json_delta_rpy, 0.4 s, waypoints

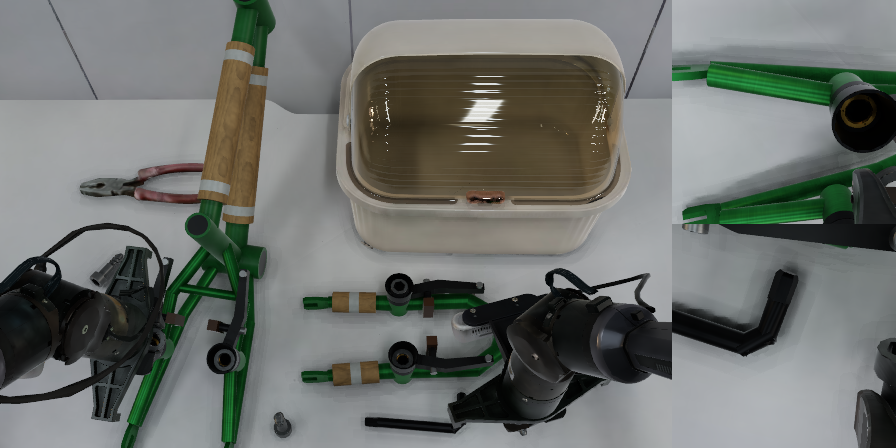R 250 -156 49, 0 0 -100, 28 -96 0, 12. L 302 237 137, 32 -4 -95, 94 -13 32, 23. Camera -13 -8 852, 54 6 -84, 3 -100 -5

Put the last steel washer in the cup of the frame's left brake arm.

{"right": {"position": {"x": 0.0, "y": -0.2, "z": -0.1}, "grip": 0.00}, "left": {"position": {"x": -3.5, "y": -5.2, "z": 3.3}, "rotation": {"roll": -0.7, "pitch": -1.0, "yaw": 0.7}, "grip": 0.00}}
